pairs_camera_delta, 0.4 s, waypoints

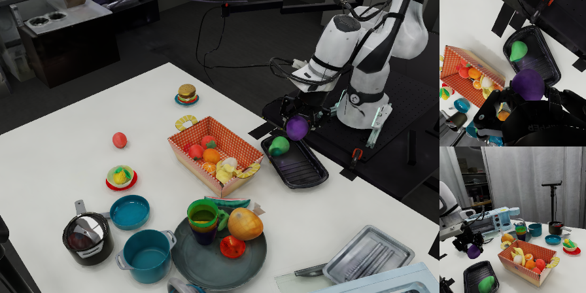R 229 -52 1111, -22 72 66, 95 31 -2, 66. Camera 878, 1 -74 -67

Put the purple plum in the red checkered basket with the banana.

position x=-147 y=+25 z=-16 rotation rx=-2.8 ry=+9.8 rz=-23.2 grip=-40
